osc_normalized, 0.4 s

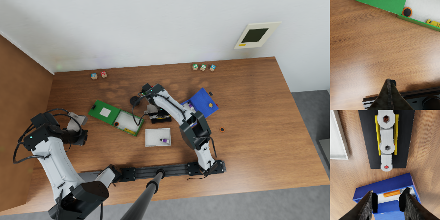R 331 -50 110, 0 -25 -97, 100 -1 1, 37. L 200 362 214, 20 -4 -98, -20 -98 0, 0. Camera 55 -27 896, 34 -2 -94, -8 -100 -1

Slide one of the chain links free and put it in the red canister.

[-0.010, -0.005, -0.081, -0.003, 0.012, 0.006, 0.28, 0.000, 0.000, 0.000, 0.000, 0.000, 0.000, 1.00]
